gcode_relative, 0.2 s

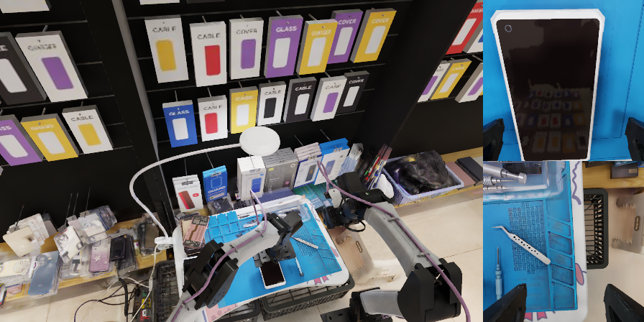R 273 -312 168, 33 1 -94, 0 -100 -1, 54. L 232 -92 43, 2 -3 -100, 3 -100 3, 88. Camera -139 99 1000, 66 -14 -74, -21 -98 0

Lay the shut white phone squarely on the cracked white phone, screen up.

T1 G91 G1 X0.0 Y0.0 Z0.0 A0.0 B0.0 C0.0 S54.2
T2 G91 G1 X-0.3 Y0.1 Z-0.9 A0.2 B0.0 C0.0 S89.6
